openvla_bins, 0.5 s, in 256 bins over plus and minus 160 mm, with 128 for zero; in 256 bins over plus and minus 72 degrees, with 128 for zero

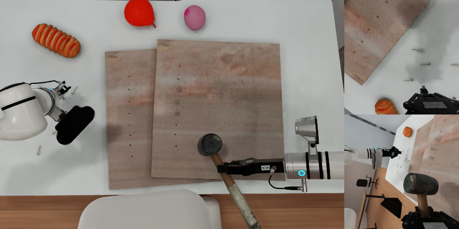R 122 125 755, -91 10 41, 40 -6 91, 24. L -301 -51 860, -14 -12 98, -70 72 -1, 1. Camera 881, 3 -22 -98

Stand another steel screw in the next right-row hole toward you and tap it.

128 128 128 128 128 128 0 208 151 99 125 171 92 0
